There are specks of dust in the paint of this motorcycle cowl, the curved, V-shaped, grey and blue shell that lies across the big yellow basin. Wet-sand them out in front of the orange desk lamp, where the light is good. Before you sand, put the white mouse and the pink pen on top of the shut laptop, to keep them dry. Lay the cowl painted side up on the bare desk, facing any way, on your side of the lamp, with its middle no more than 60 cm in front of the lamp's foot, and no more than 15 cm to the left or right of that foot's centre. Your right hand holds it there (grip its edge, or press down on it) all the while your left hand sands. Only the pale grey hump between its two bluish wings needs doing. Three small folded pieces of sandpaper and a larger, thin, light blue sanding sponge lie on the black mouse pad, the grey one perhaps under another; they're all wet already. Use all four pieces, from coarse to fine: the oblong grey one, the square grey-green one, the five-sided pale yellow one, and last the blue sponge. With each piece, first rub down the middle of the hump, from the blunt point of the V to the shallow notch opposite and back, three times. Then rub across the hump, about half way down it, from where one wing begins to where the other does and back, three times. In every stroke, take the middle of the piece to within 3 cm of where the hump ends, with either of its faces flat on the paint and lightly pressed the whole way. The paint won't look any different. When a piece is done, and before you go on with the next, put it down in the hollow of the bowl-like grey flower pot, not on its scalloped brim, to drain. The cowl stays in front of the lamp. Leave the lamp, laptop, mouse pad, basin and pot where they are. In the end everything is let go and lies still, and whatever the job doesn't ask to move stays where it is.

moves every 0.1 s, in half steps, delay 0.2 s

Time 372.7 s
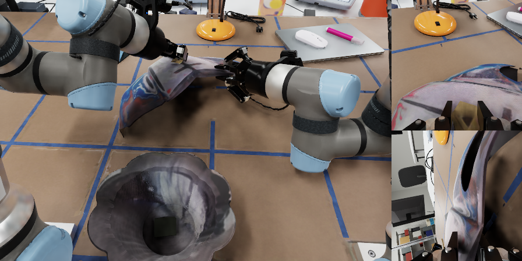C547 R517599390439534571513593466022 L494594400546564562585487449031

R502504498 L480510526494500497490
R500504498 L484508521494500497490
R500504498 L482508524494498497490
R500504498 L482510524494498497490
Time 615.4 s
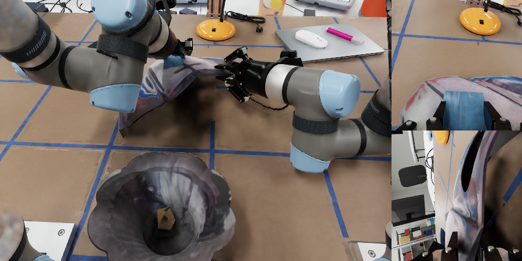C547 R517599390439534571513593466022 L490595401520568571598485487045

R502506498 L474504482509502485490
R502506498 L474504482509502487490
R502506498 L479504484507502489490
R502506498 L477504484505502492490
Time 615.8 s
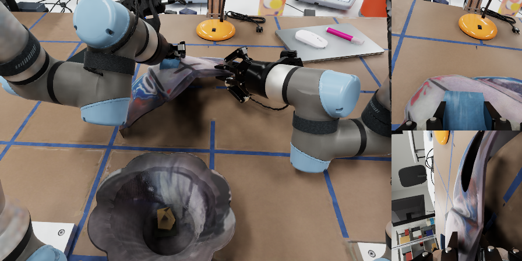C547 R517599390439534571513593466022 L487595400525563573596478485045

R502506498 L477506484505502492490
R502506498 L477506484503502494490
R502506498 L477506486503502494490
R502506500 L479506486
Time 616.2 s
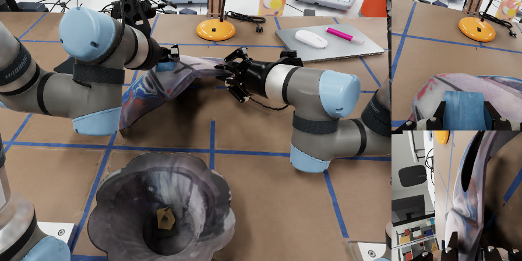C547 R517599390439534571513593466022 L485596398529560575595475484045

R502506498 L481506486
R502506498 L481506488502500496490
R502506498 L485504489
R502506498 L485504491
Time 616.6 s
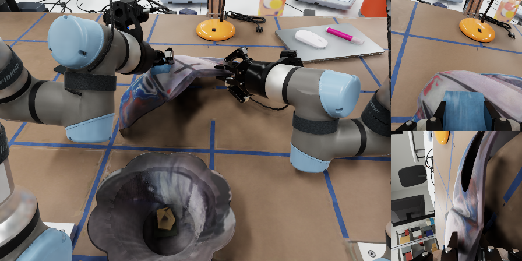C547 R517599390439534571513593466022 L482596396530558575595473483045

R502506498 L487504491
R502506500 L487504491
R502506500 L487504491
R502506498 L489504493500500498490
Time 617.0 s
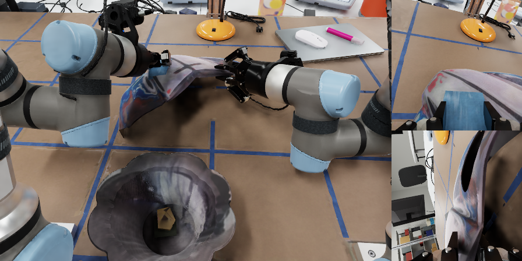C547 R517599390439534571513593466022 L480597395531557576594472483045

R502506498 L489504493
R502506498 L489504493
R502506498 L492504495
R502506498 L492504495
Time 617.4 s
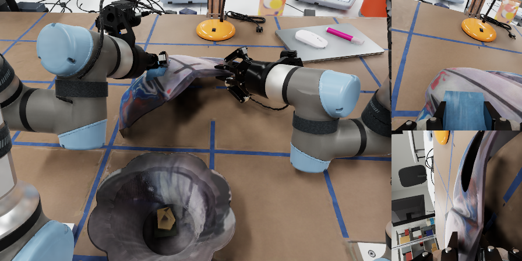C547 R517599390439534571513593466022 L479597394531557576594471482045

R502506498 L492504495
R502506498 L492504495
R502506498 L494502495
R502506498 L494502495500500498490
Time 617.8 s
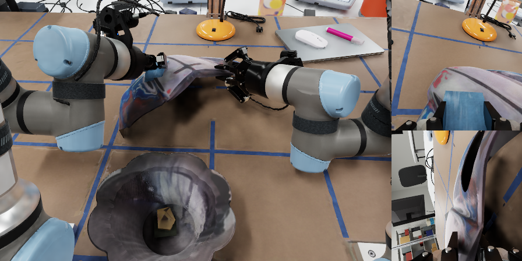C547 R517599390439534571513593466022 L478597394532557576594471482045

R502506498 L494502495
R502506498 L494502495
R502506500 L494502497
R502506498 L494504497
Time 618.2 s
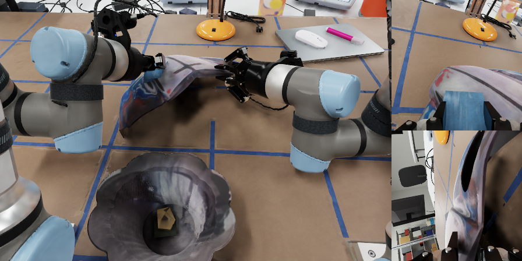C547 R517599390439534571513593466022 L478597393532557576594471482045

R502506498 L494502497
R502506498 L496502496
R502506498 L496502498
R502506498
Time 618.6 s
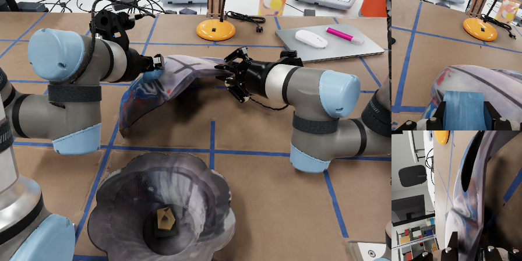C547 R517599390439534571513593466022 L477598393532557576594470482045

R502506498
R502506498
R502506498
R502506498
R502506498
R502506498
R502506500
R502506498
R502506498
R502506498 L494476501
R502506498 L486450503
R502506498 L488414501500502500490
R502506498 L490384499500504500490
R502506498 L497390484502516504490
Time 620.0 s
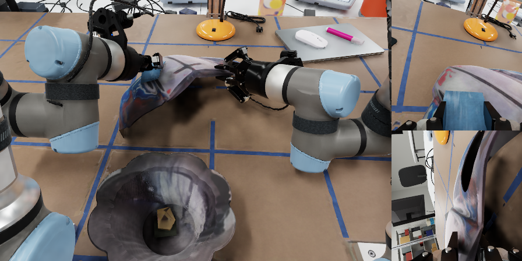C547 R517599390439534571513593466022 L476596393532557576594470483045

R502506498 L501402470502528506490
R502506498 L509430443505548512490
R502506498 L516456422505566518490
R502506498 L520474402506580522490
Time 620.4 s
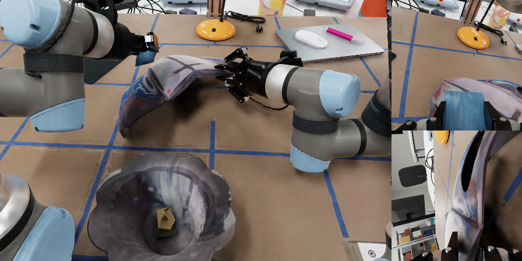C547 R517599390439534571513593466022 L475583391536557574593471477045

R502506500 L523486390508592523490
R502502498 L522490384508596523490
R502500498 L524494382510598523490
R502496498 L524494382510598521490
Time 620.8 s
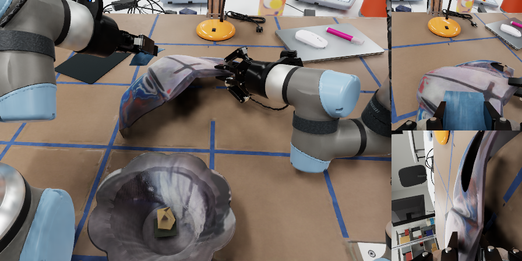C547 R517599390439534571513593466022 L477580381552560561583480449045

R502494498 L524494380510598521490
R502494500 L522492378510600523490
R502494500 L522492376510602523490
R502494500 L521494372510606525490
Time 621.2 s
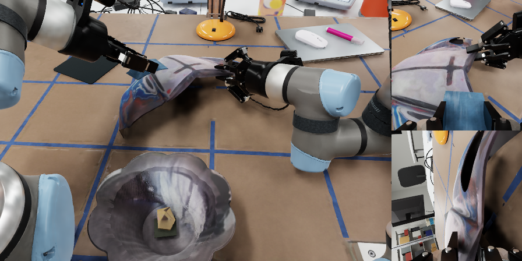C547 R517599390439535571513593466022 L480580366566565538557489419045

R502496500 L521494368508608525490
L523496364508612527490
L521496362508612527490
L521496362508614527490
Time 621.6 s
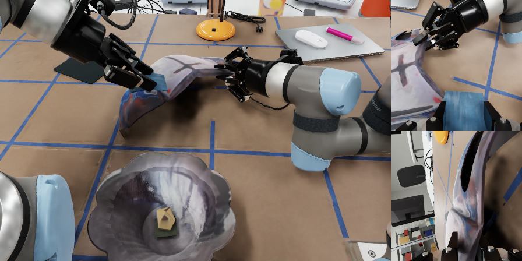C547 R517599390439535571513593466021 L483580351569572510518497402045

L519496364508614527490
L517496366508614529490
L517496366508614529490
L515498368508614529490
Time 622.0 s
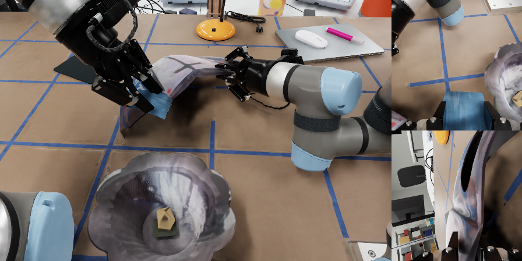C547 R517598390439535571513593466021 L485580335558580482472499404045

L515498368508612529490
L515498370508612529490
L515498372508612529490
L514502378510608527490
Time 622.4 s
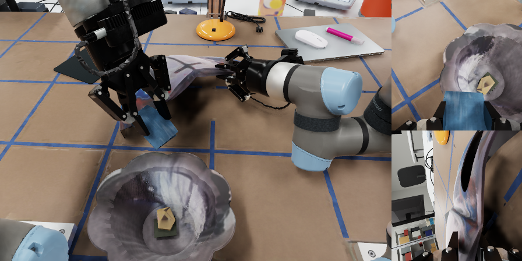C547 R517598390439535571513593466021 L488580319534586463431496428045

L512508383510604525490
L509532397514588521490
L507554411516576519490
L504588431521554510490
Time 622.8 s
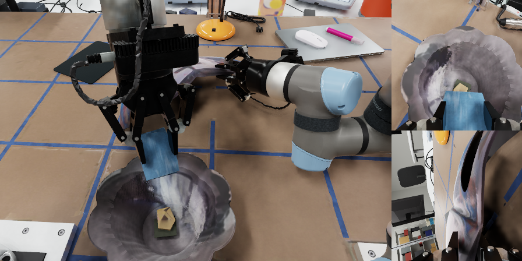C547 R517598390439535571513593466021 L489581303505590457407488465045

L500616448522536504490
L497618464522520500490
L496612474520510496490
L497590482516504497490
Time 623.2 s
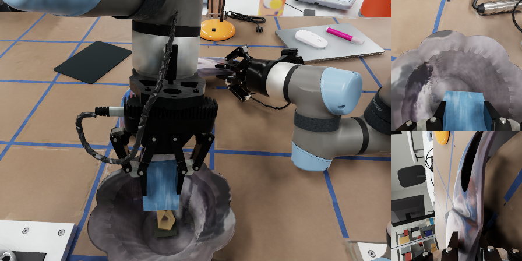C547 R517598390439535571513593466021 L490590295490593465402485488044

L497568488512502497490
L497550492510502497490
L498536494508500497490
L500524496
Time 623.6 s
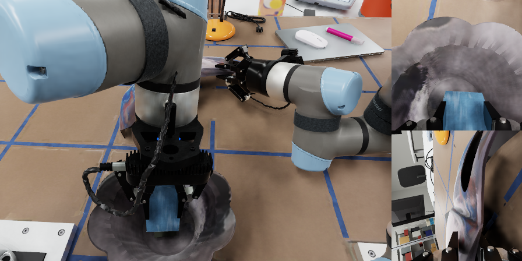C547 R517598390439535571513593466021 L490602292490595471401487490044

L500514498
L500508498
hold
hold
